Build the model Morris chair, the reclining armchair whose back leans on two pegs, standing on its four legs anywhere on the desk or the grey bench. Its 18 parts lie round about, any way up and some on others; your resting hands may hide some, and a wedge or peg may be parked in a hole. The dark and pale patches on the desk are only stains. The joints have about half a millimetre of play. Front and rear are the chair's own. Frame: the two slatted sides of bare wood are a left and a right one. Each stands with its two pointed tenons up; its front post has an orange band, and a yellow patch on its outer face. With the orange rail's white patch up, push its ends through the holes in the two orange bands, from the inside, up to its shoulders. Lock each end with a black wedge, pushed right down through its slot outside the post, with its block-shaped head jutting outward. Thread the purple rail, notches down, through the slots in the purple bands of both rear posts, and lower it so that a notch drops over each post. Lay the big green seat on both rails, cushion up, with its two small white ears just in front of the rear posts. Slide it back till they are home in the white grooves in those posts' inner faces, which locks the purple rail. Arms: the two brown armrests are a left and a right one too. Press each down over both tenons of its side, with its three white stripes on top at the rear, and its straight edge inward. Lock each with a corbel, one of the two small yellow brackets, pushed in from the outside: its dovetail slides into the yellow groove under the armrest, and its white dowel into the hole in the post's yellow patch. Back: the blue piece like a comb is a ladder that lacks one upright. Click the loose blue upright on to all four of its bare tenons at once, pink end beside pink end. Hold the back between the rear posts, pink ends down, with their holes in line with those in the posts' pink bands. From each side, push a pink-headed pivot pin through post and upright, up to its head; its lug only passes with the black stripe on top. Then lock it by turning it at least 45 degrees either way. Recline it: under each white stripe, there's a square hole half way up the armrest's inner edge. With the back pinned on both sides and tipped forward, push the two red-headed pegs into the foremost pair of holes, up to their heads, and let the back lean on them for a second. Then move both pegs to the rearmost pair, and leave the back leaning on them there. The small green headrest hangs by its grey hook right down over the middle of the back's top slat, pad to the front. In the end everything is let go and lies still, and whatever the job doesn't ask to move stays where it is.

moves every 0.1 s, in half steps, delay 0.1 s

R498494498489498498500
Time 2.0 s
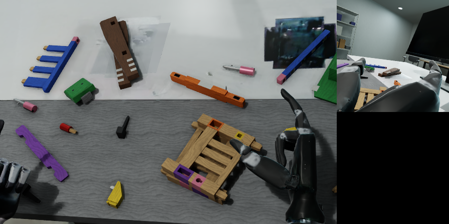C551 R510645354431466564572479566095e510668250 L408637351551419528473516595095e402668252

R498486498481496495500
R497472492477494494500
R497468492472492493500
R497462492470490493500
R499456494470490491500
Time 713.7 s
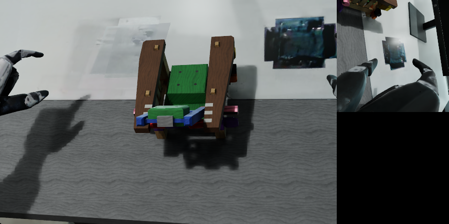C551 R540633371464555576526428564055e584596287 L417642390570555546500436577059e351640302

hold
hold
hold
hold
hold
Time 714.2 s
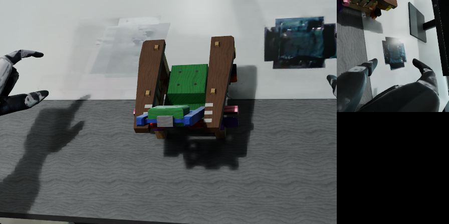C551 R540633371464555576526428564055e584596287 L417642390570555546500436577059e351640302

done
